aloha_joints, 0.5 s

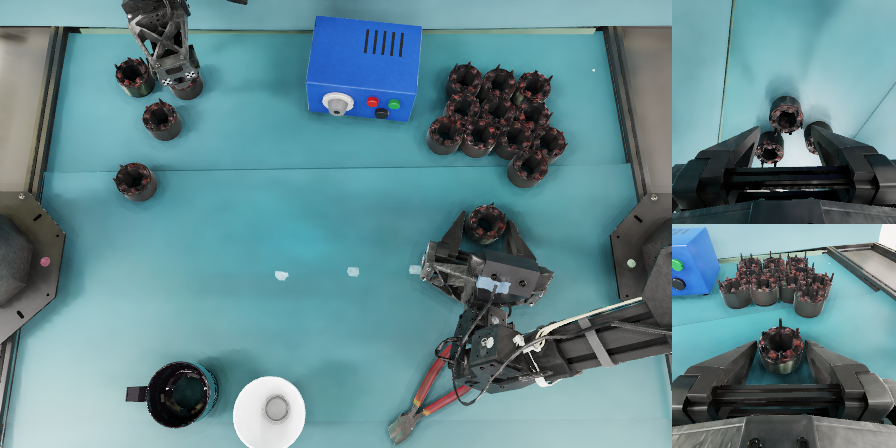R joints 23 35 32 130 -87 -19, 60 -202 17, 93 -23 -30, -23 -97 1, 58. L joints 50 12 20 0 57 30, 285 224 63, 1 -1 -100, -94 -34 -1, 63. Camera -129 3 677, 28 0 -96, 0 -100 0
[0.865, 0.209, 0.355, -0.002, 0.998, 0.518, 0.98, 0.405, 0.609, 0.564, 2.267, -1.517, -0.325, 0.91]

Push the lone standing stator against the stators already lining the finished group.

[0.866, 0.265, 0.401, -0.002, 0.896, 0.519, 0.99, 0.453, 0.570, 0.523, 2.346, -1.508, -0.374, 0.93]
